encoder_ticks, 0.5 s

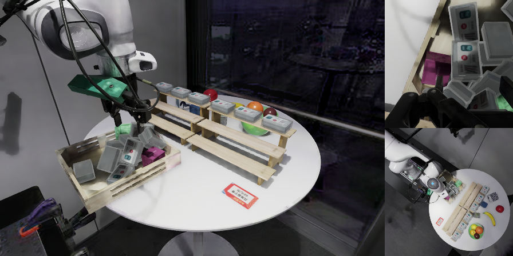R joints 12 -14 -12 -150 6 140 -26, 437 25 158, 6 12 -99, -39 91 8, 69. Camera 200 -490 453, 60 64 -49, 73 -69 -1
2188,1886,1910,346,2119,3638,1757,69

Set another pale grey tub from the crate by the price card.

2208,1979,1914,330,2193,3749,1710,70
